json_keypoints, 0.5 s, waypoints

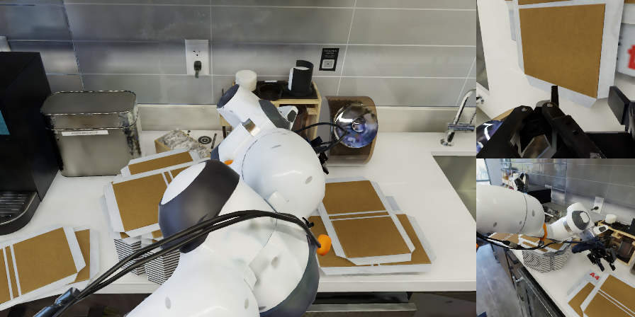R 700 -410 96, 11 -68 -73, -9 72 -69, 55. Camera -106 -212 777, 79 1 -62, 3 -100 2
{"arm": {"points": [686.1, -328.3, 183.0, 703.1, -436.9, 121.9, 696.6, -382.7, 70.2]}}

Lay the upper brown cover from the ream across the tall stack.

{"arm": {"points": [687.9, -318.7, 162.9, 705.7, -428.6, 104.5, 697.0, -376.5, 51.7]}}
